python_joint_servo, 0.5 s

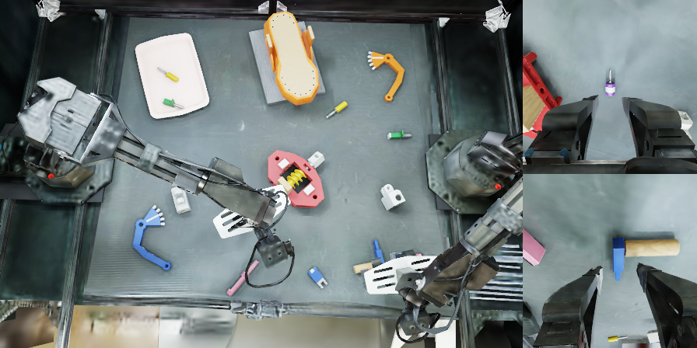R joints 53 9 29 -13 63 -42, -209 -250 36, 26 5 -96, -22 98 -1, 34. L joints -19 26 -6 7 77 38, -110 49 64, 15 9 -98, -50 87 0, 25. Camera -284 22 937, 28 0 -96, 2 -100 1
right.servo_j([0.918, 0.156, 0.498, -0.232, 1.096, -0.731])
right.gripper.move(0.034)
left.servo_j([-0.328, 0.453, -0.112, 0.125, 1.336, 0.669])
left.gripper.move(0.025)

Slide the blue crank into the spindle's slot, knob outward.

right.servo_j([0.893, 0.179, 0.532, -0.235, 1.042, -0.735])
left.gripper.move(0.026)
